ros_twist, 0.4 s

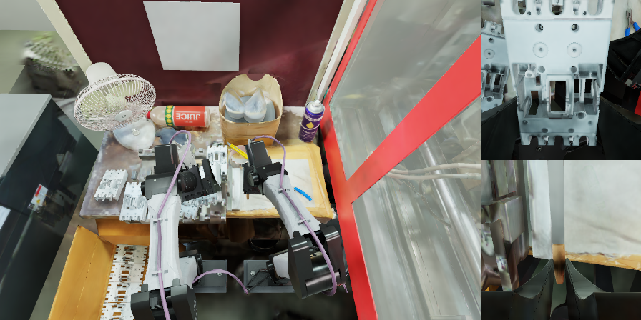R 260 -39 95, 36 19 -91, 4 -98 -19, 11. L 224 91 178, 46 -41 -79, 6 -87 48, 73. Camera -81 9 921, 49 -2 -87, 0 -100 2

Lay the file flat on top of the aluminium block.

right_twist: {linear: {x: 0.004, y: 0.048, z: -0.050}, angular: {x: 0.05, y: -0.01, z: -0.01}}
right_gripper: {position: 0.009}
left_twist: {linear: {x: 0.034, y: 0.012, z: 0.042}, angular: {x: -0.68, y: 0.06, z: -0.01}}
left_gripper: {position: 0.031}
